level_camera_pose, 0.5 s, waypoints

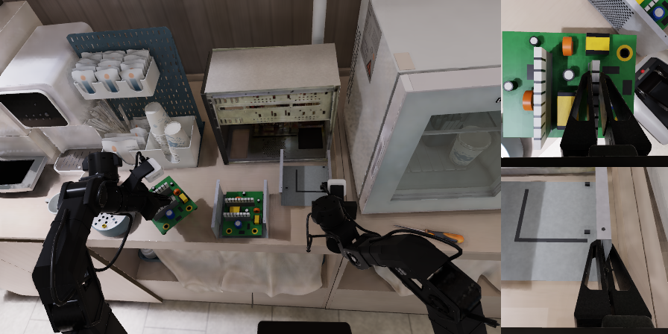R 130 792 442, 7 44 90, 100 0 -8, 2. L -289 681 391, 46 79 40, 66 0 -75, 6. Camera 845, -9 82 57, 99 12 0
R533698360507544590600500492002 L428670348546579540566500425006

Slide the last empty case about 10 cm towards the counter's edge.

R531699350507544590600499493000 L428670348546579541566500425000
